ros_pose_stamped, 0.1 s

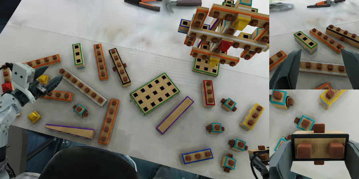R 214 -378 98, 54 15 -83, 33 -94 4, 63. L 301 278 143, 90 -30 -31, -31 -95 1, 55. Camera 90 -33 687, 37 9 -92, 24 -97 0
right_pose: {position: {x: 0.2143, y: -0.3778, z: 0.0985}, orientation: {x: -0.942, y: -0.166, z: -0.289, w: 0.029}}
right_gripper: {position: 0.0632}
left_pose: {position: {x: 0.3012, y: 0.2780, z: 0.1433}, orientation: {x: 0.801, y: -0.124, z: 0.578, w: 0.097}}
left_gripper: {position: 0.0552}

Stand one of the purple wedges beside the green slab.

right_pose: {position: {x: 0.1871, y: -0.4113, z: 0.1076}, orientation: {x: -0.961, y: -0.078, z: -0.265, w: 0.010}}
right_gripper: {position: 0.0226}
left_pose: {position: {x: 0.3013, y: 0.2781, z: 0.1435}, orientation: {x: 0.801, y: -0.124, z: 0.577, w: 0.097}}
left_gripper: {position: 0.0556}
